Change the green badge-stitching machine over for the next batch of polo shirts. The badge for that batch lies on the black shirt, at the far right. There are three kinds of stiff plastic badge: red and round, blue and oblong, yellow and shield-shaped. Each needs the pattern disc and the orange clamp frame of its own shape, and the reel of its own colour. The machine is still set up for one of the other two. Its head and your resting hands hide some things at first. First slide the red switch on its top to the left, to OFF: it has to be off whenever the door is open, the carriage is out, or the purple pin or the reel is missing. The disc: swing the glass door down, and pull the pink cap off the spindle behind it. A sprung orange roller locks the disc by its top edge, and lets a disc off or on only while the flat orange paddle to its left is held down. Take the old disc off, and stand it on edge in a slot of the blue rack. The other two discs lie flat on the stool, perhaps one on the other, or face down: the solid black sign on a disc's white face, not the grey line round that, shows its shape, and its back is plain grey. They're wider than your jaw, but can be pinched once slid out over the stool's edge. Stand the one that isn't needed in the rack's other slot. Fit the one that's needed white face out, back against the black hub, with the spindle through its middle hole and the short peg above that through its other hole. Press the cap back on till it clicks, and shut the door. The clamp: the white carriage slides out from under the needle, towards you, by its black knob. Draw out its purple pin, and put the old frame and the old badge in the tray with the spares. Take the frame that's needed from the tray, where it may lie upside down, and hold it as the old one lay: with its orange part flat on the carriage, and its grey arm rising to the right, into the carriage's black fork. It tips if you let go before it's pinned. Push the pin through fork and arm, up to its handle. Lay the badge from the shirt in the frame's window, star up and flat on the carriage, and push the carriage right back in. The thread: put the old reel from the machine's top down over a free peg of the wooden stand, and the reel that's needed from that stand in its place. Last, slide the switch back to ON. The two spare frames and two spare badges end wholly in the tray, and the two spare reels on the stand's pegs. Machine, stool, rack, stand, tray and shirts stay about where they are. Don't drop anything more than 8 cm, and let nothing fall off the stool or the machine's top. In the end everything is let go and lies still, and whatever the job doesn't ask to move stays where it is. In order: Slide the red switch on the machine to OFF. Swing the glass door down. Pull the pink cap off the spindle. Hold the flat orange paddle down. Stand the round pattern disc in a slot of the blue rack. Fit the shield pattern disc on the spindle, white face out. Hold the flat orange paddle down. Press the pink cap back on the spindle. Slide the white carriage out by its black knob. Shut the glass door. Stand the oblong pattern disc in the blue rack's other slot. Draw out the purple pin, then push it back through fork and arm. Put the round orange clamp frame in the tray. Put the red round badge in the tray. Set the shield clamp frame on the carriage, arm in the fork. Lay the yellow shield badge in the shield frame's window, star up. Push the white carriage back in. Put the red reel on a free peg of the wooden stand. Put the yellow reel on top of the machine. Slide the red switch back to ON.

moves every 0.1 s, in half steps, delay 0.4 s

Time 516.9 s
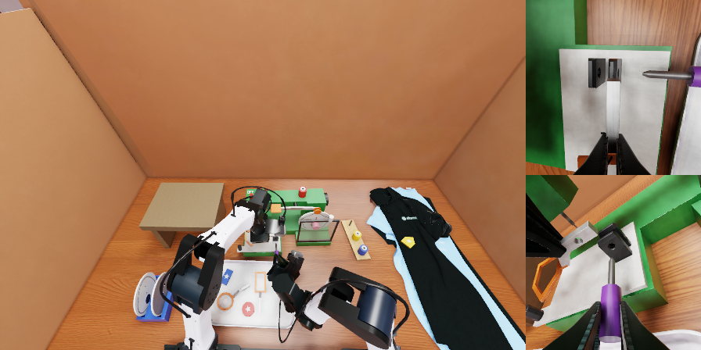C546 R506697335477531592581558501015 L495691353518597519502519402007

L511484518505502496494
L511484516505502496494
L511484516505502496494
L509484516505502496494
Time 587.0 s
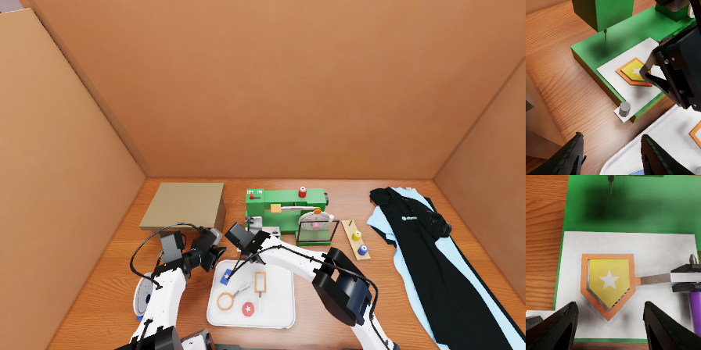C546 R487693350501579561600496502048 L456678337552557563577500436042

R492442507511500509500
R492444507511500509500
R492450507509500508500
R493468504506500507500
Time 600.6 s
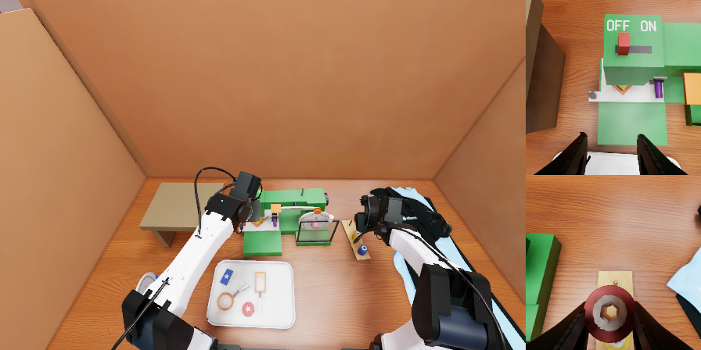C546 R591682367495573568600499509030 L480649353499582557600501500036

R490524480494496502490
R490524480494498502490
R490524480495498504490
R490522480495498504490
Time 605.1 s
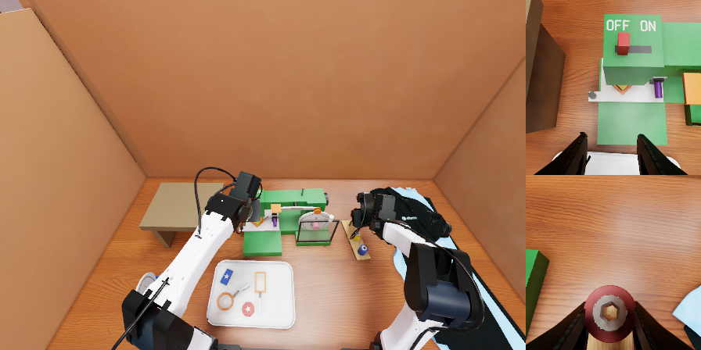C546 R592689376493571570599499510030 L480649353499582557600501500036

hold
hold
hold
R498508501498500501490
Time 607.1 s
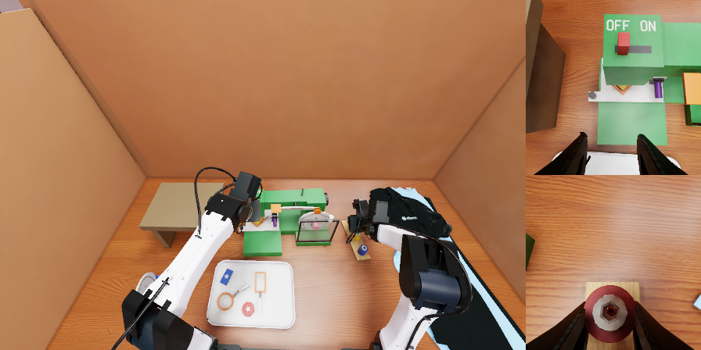C546 R591700375493575566600500509031 L480649353499582557600501500036

R499516498
R499510498
R499506498
hold
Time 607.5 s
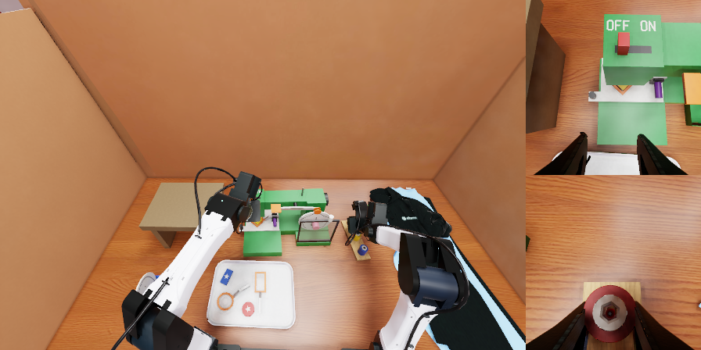C546 R591703376493574567600500509031 L480649353499582557600501500036

hold
R499502498502498499522
R499502498502498499522
R504458505504500499514
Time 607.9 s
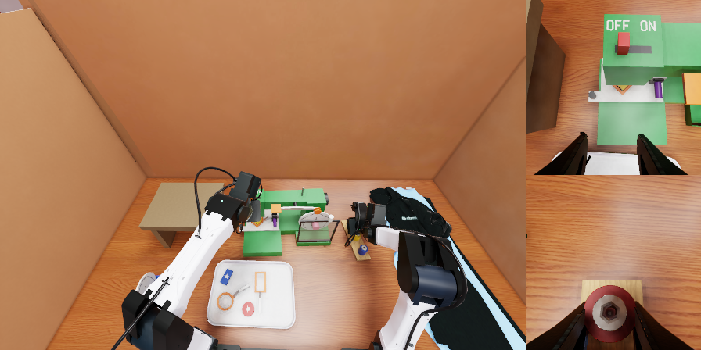C546 R591704376493574567600500509031 L480649353499582557600501500036

R506412513510500499500
R509392516512500499500
R515366529522500496500
R512398513518500497500
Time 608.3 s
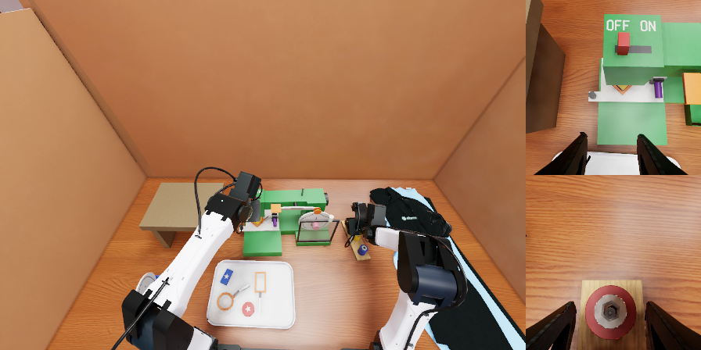C546 R591705375493574567600500509051 L480649353499582557600501500036

R509440489510500499500
R511456459506500500500
R514458433
R516458447506500498500
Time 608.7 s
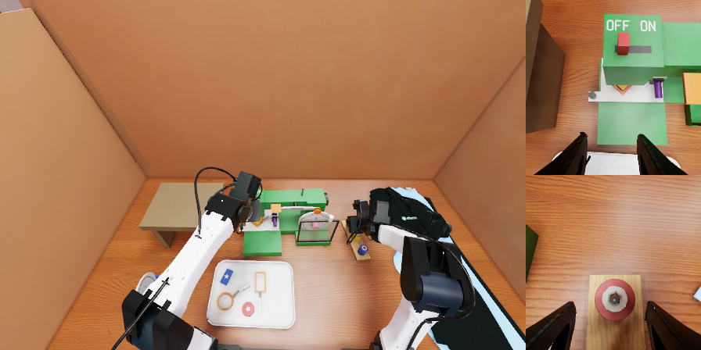C546 R590698374493575565600501509051 L480649353499582557600501500036

R514454456508500498500
R512462455506498498500
R511468459
R510478478508500498500
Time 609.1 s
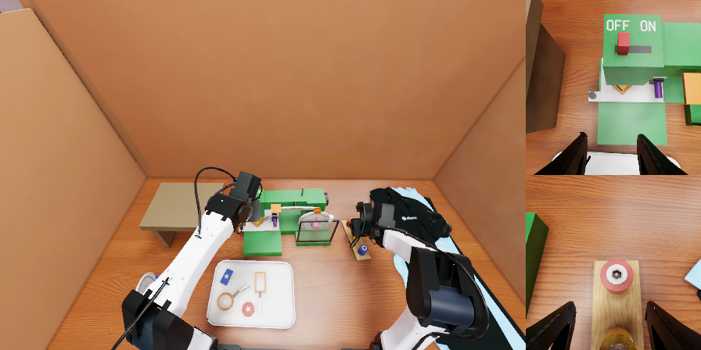C546 R591694367493575566600501509051 L480649353499582557600501500036

R509494489506500500500
R508504493
R508504500
R506506500
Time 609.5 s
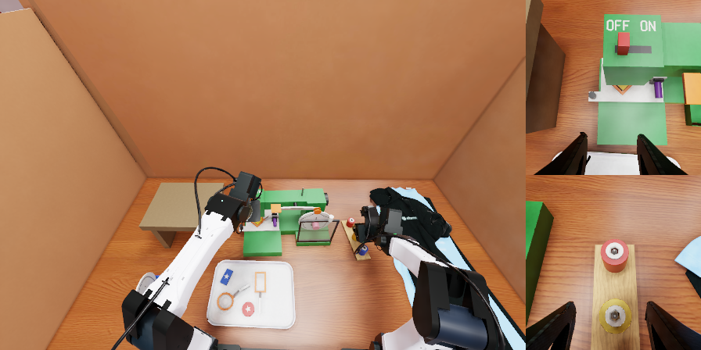C546 R592692360493575566600501509051 L480649353499582557600501500036

R504512499
R504518499500498500500
R504518499
R502516499
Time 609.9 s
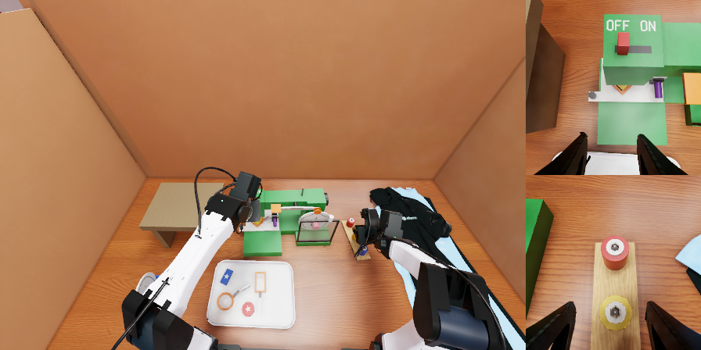C546 R592693360493574567600500509051 L480649353499582557600501500036

R501508498
R501502498
R502498499
hold
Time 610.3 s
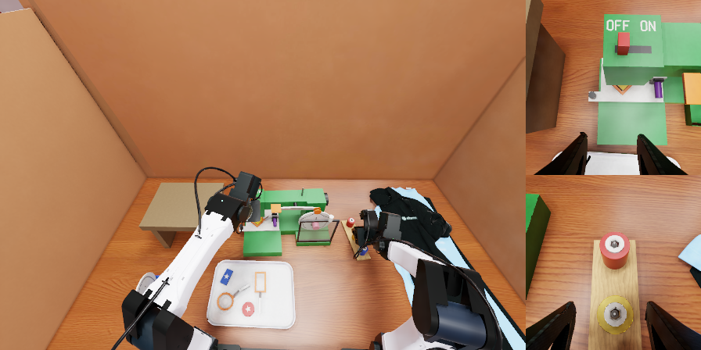C546 R592696360493574567600500509051 L480649353499582557600501500036

hold
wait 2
R504498499
R504500499
R504498501
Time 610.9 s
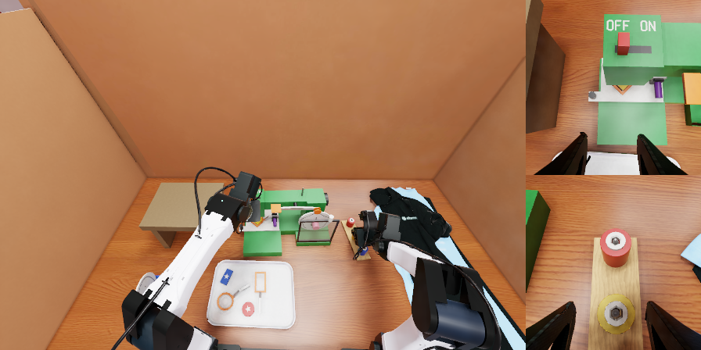C546 R591697360493574567600500510051 L480649353499582557600501500036

R504498501
hold
hold
hold
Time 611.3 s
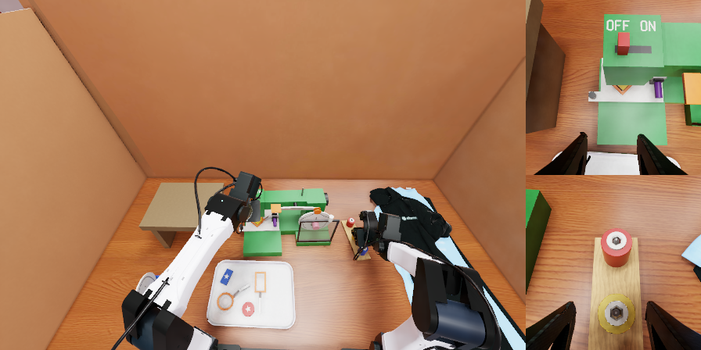C546 R591697360493573567599500510051 L480649353499582557600501500036

hold
R502516501
R505532503500502500500
R504552499
R502564493492502500500
R500546492494502500500
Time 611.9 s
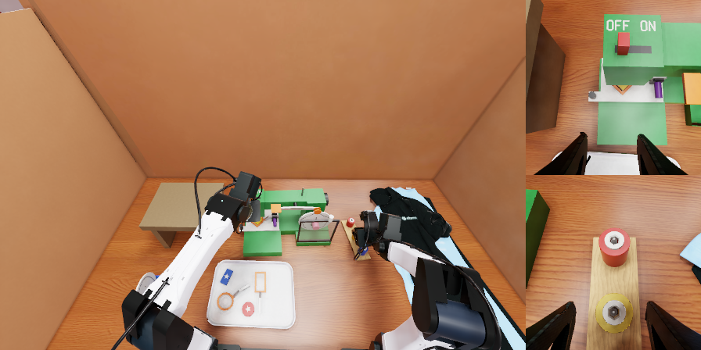C546 R592696360493573568599500510051 L480649353499582557600501500036

R500526494
R503510495
R501508498
R501508498
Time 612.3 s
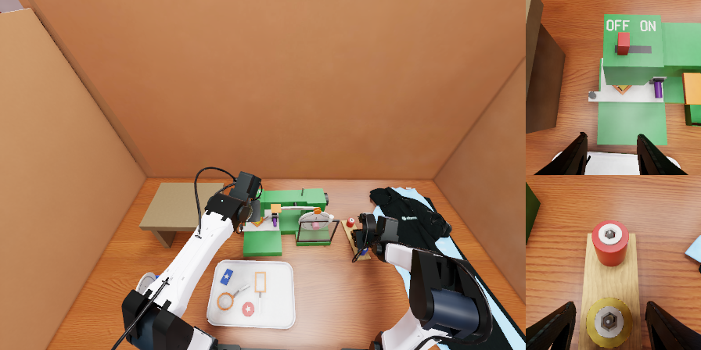C546 R592703361493573568600500510051 L480649353499582557600501500036

R503508497
R501508498498502499470
R501506498498502501470
R501504498498500501485
R501502498500500500491
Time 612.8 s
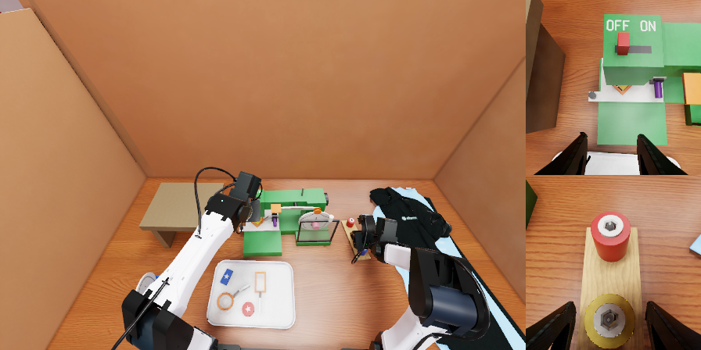C546 R592704361493573568600500510051 L480649353499582557600501500036

R501502498500500500491
R501502498498500501491
R500458515504500499490
R500412529510500497490
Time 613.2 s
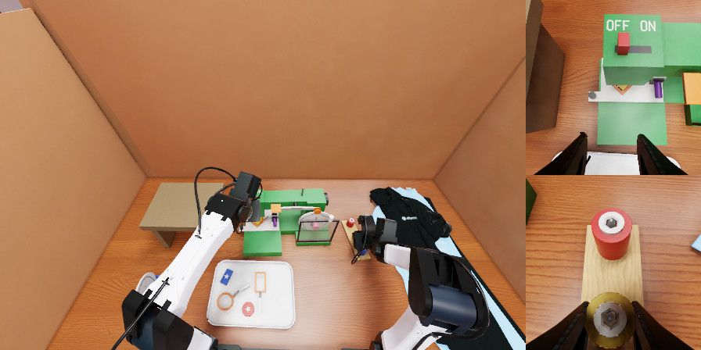C546 R592705360493573568600500510030 L480649353499582557600501500036

R499384534512498497490
R497364538517498495490
R491356540522498496490
R483356541522498496490
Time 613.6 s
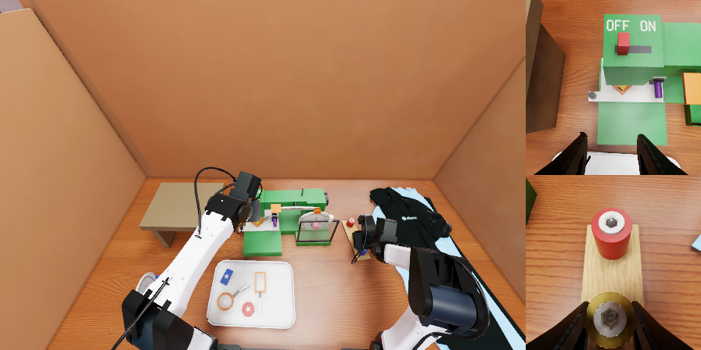C546 R592704360493575566600501510030 L480649353499582557600501500036

R456344540522498496490
R434334538520498498490
R447366532520498498490
R444362531521500500490
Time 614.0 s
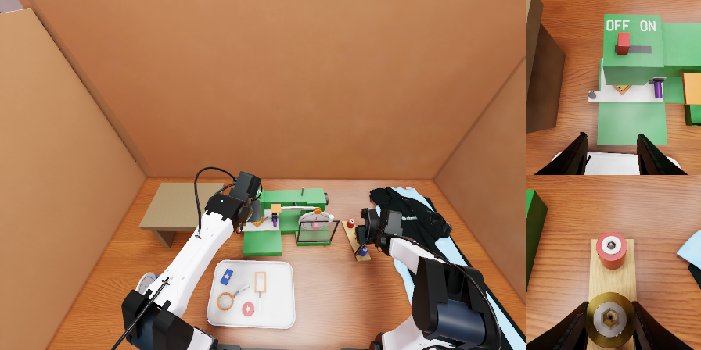C546 R593693360493576564600501509030 L480649353499582557600501500036

R433360522515502502490
R411346524515500502490
R436364525521502502490
R440370522520504503490
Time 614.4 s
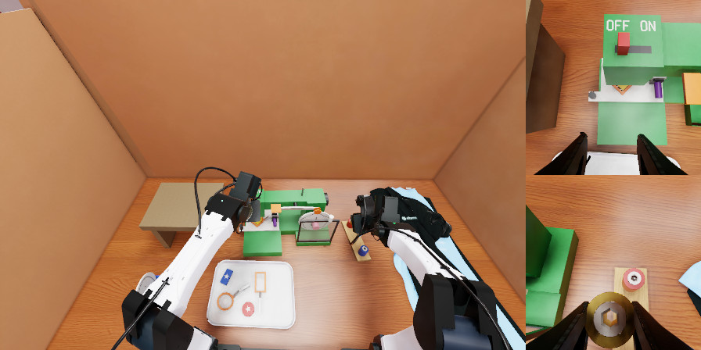C546 R584678363492575566599500512030 L480649353499582557600501500036

R427378515513504502490
R402364520514502504490
R392366523514502504490
R393382519510504505490
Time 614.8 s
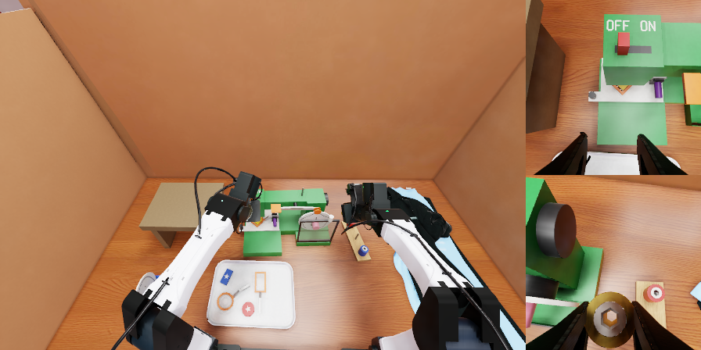C546 R573665365491575565599500514030 L480649353499582557600501500036

R403406518510504505490
R419422515512504505490
R436436510510506505490
R446444508507506504490
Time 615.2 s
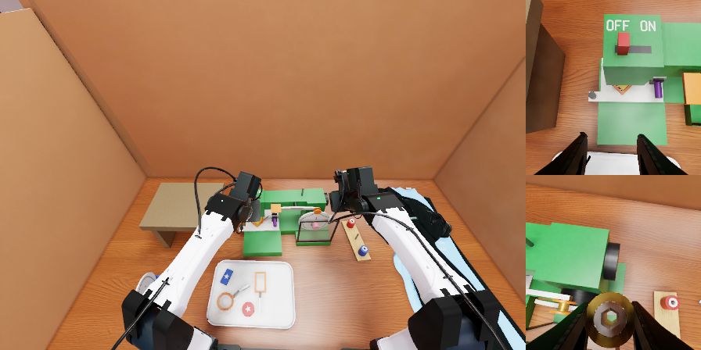C546 R558649367490575566599499516030 L480649353499582557600500500036

R458448506509504504490
R464458504509504504490
R468468503507502504490
R470474503505502503490
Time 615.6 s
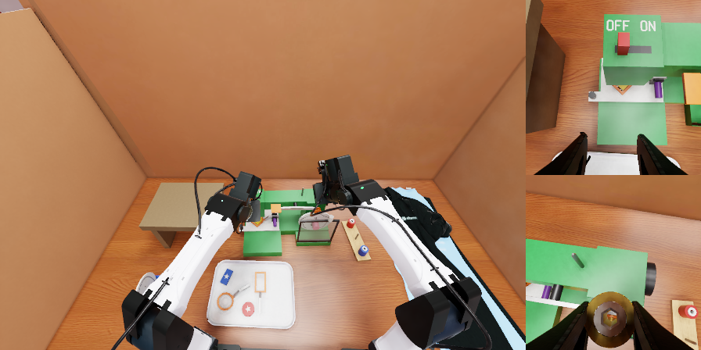C546 R545641369489574566599500516030 L480649353499582557600500500036

R470476503
R471472502505502503490
R471470502506500505490
R471470502507500504490
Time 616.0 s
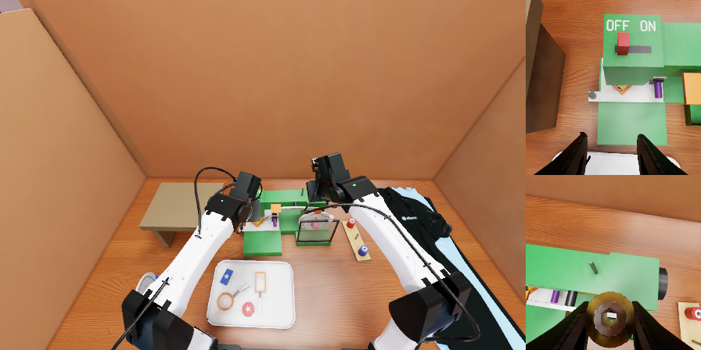C546 R540640370490574566599499515030 L480649353499582557600500500036

R473470502507500504490
R477468500507500504490
R484466501507500504490
R487466500507500504490
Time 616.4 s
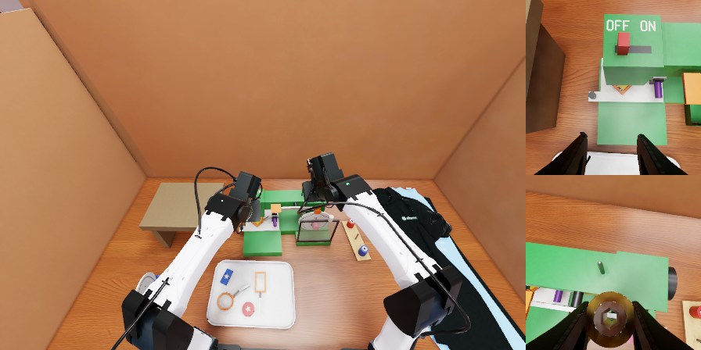C546 R538642370491576565599499515030 L480649353499582557600500500036

R485466500507500504490
R485466500507500504490
R489472499507500504490
R493484498
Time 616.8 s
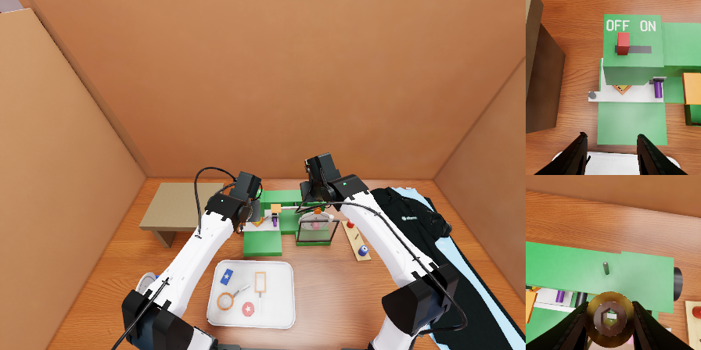C546 R536642370491576565599499515030 L480649353499582557600500500036

R499490498
R499490498
R499492498
R499492498
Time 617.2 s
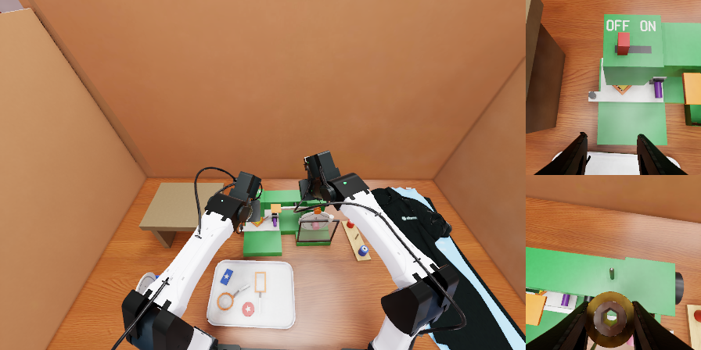C546 R535639370490574566599500515030 L480649353499582557600500500036

R499492498
R499492498
R502492499
R500492500
R502492499
R502492499
R500494500
R502494499
R502492522
R503494545
R500504544
R501540548491500496490
R502558549486500496490
R503552551486500496490
